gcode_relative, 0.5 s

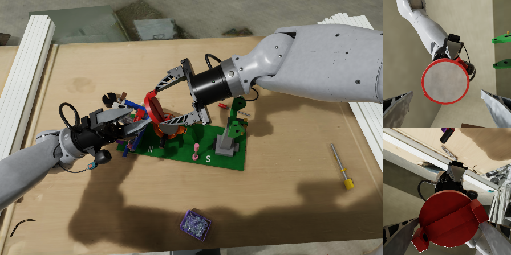R 373 68 333, -14 91 -38, -89 -29 -36, 66. L 371 119 311, 15 -91 39, 20 -36 -91, 76. Camera 101 15 757, 46 -2 -89, -5 -100 0

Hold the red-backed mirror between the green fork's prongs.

T1 G91 G1 X0.0 Y0.0 Z0.0 A0.0 B0.0 C0.0 S24.4
T2 G91 G1 X1.6 Y-12.0 Z5.4 A0.0 B0.1 C0.0 S81.8
